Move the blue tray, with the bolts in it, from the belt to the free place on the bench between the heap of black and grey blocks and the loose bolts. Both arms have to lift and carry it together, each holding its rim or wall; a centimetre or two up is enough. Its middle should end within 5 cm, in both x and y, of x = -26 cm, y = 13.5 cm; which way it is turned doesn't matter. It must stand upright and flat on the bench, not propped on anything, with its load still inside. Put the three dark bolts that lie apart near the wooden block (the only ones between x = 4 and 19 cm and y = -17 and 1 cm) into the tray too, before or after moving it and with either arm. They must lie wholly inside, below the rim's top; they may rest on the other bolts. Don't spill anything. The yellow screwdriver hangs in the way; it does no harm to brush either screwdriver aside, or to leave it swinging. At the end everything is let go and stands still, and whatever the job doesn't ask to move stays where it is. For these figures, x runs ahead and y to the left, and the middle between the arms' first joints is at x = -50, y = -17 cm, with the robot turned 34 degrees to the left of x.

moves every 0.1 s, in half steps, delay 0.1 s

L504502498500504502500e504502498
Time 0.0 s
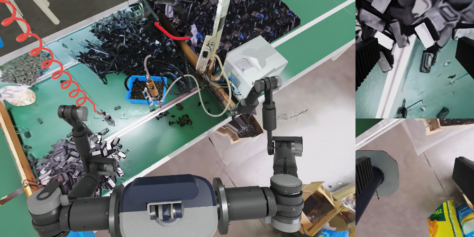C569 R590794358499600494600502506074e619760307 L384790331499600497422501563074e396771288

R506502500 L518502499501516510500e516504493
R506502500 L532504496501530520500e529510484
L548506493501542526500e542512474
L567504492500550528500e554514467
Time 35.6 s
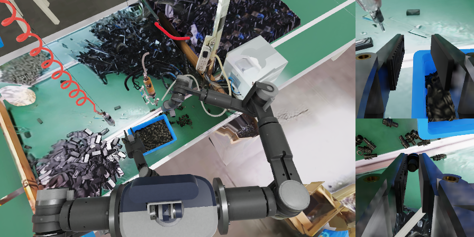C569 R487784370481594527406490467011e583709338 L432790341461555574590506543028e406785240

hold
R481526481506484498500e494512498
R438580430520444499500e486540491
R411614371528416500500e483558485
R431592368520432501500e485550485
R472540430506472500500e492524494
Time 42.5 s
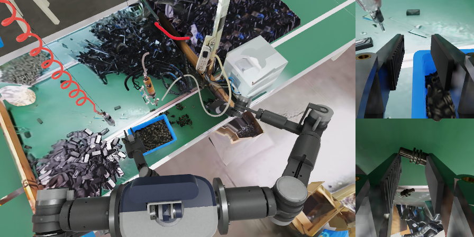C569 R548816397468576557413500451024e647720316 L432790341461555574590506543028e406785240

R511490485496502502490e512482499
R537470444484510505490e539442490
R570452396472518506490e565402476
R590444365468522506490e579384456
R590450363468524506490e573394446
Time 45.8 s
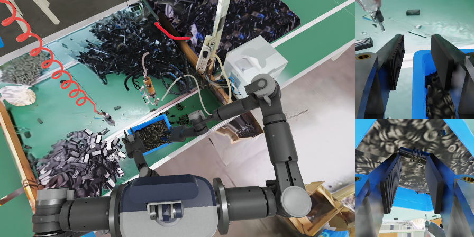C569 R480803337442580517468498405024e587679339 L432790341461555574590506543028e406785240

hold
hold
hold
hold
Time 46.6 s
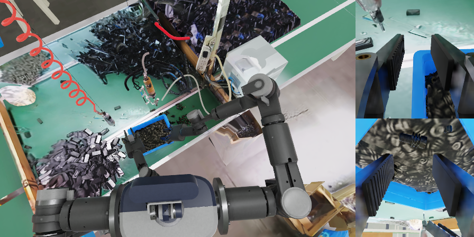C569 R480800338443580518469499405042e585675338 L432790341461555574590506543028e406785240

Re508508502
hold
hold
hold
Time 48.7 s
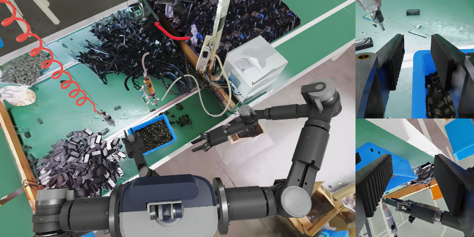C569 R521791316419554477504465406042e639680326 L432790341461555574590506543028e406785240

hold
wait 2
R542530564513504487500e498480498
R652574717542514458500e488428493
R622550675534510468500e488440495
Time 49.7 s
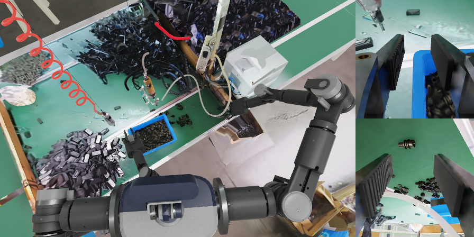C569 R564799373444582513485505401042e637662323 L432790341461555574590506543028e406785240

hold
hold
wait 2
R486522505498494498500e487522515
R453566515494482494500e453566545
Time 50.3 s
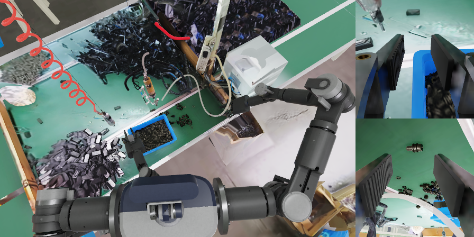C569 R564800373444582512486505401042e635663324 L432790341461555574590506543028e406785240

R425604514490476491500e426602562
R434592504492482494500e435590548
R466544496496492498500e469542520
R490512495
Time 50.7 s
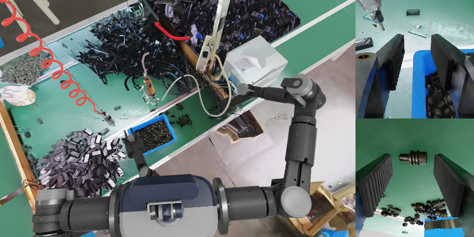C569 R551817374447585500500500400042e624678333 L432790341461555574590506543028e406785240

hold
hold
hold
R502500500500500500466
R502500500500500500466
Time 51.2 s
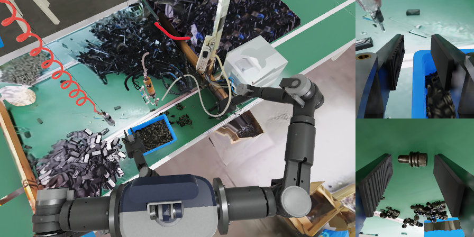C569 R551817375447585500500500400037e624679333 L432790341461555574590506543028e406785240

R502500500500500500477
R504500500500500500485
R502498498500500500485
R500500500500500500485
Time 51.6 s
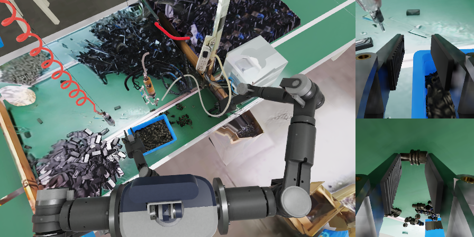C569 R551816375447585500500500400024e624679333 L432790341461555574590506543028e406785240

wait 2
R483498477494506506490e510504497
R438490420477520523490e537522486
R395468366460536540490e568542474
R376434347447544549490e586552461
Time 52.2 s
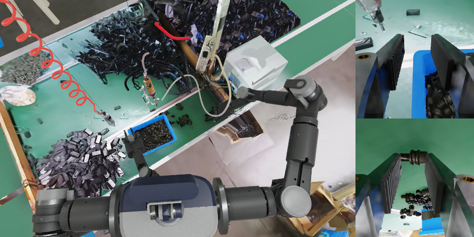C569 R539813359434575496486483402024e631683330 L432790341461555574590506543028e406785240

R384404357445544549490e587552453
R414400395454536539490e575542452
R453430439471522524490e548526467
R485472479489508509490e519510485
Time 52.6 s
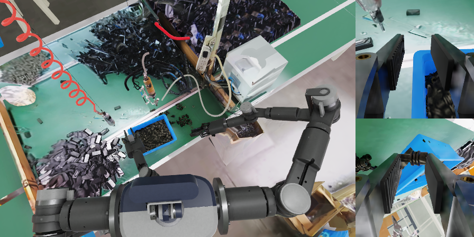C569 R520796337415553494474448418024e644690323 L432790341461555574590506543028e406785240

R498496496
hold
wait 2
R492498502e494498504
R467496510504500500490e475494519
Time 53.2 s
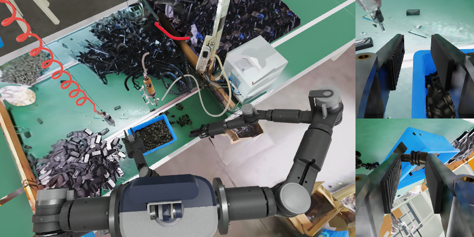C569 R519794336414550495473445421024e644691323 L432790341461555574590506543028e406785240

R437492518508500498490e446488537
R411492521512500495490e417480549
R393492518515498491490e393472556
R383496507517496487490e371464555
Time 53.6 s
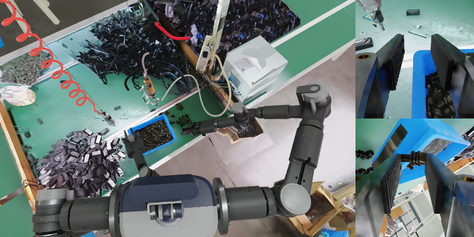C569 R502793341416554500469453417024e629688331 L432790341461555574590506543028e406785240

R380504497521494483490e353458548
R389514486521492479490e342454535
R401520476521492475490e339454519
R420526469522492471490e341454505
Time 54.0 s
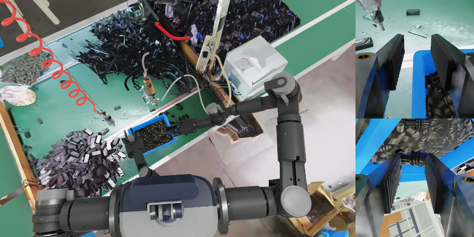C569 R480796341425566508465471411024e600679338 L432790341461555574590506543028e406785240

R438528462524490471490e350458490
R458528464522492471490e367464481
R474524466517492475490e389470476
R483518475513492481490e417478477
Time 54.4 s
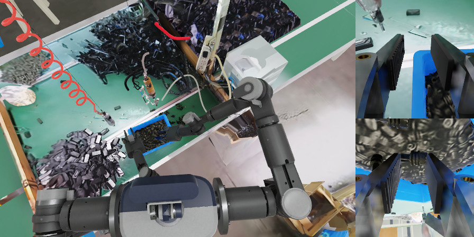C569 R472802335440578516466493406024e574672336 L432790341461555574590506543028e406785240

R491512485509494488490e451488485
R494504494e480496493
hold
hold
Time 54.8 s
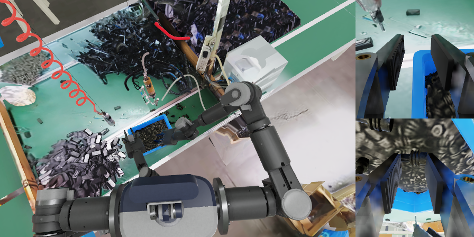C569 R471804333444581517468498405024e565669334 L432790341461555574590506543028e406785240

hold
hold
R500490500500500500520
R500480500500500500520
R500486500502500500517e512498503
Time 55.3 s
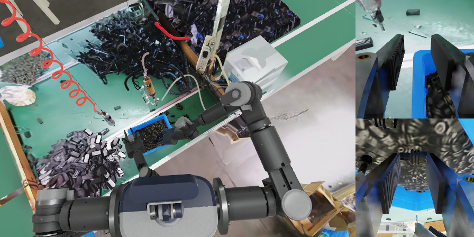C569 R471802334444581518468499405039e566668333 L432790341461555574590506543028e406785240

R500496500e514508507
hold
hold
hold
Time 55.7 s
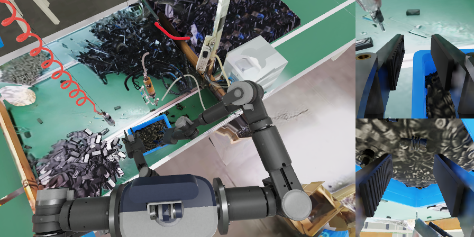C569 R471801334444581519468500405041e570664333 L432790341461555574590506543028e406785240

hold
R512458503496502504500e528466498
R534376502491504516500e589408487
R536354504493506520500e603398478
R519420511499504510500e557446485
R503478510
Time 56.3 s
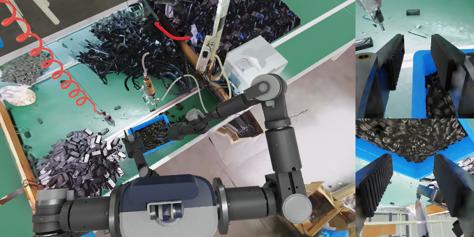C569 R476781333437576516466492406041e580654331 L432790341461555574590506543028e406785240

hold
hold
hold
hold
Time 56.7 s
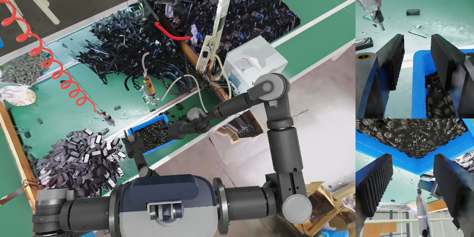C569 R476780334437576517466492406041e582653331 L432790341461555574590506543028e406785240

hold
hold
hold
hold
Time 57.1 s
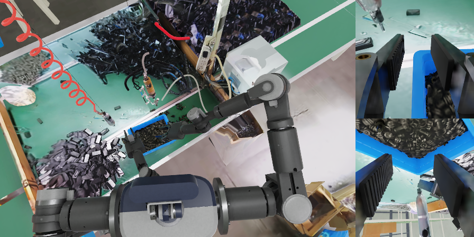C569 R476780334437576517466492406042e582653331 L432790341461555574590506543028e406785240

hold
hold
hold
hold
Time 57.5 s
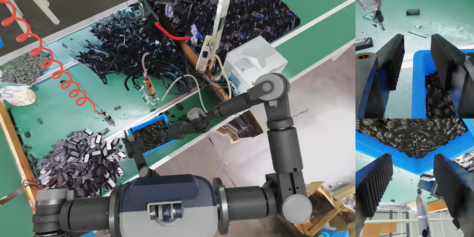C569 R476780334437576517466492406042e582653331 L432790341461555574590506543028e406785240

done
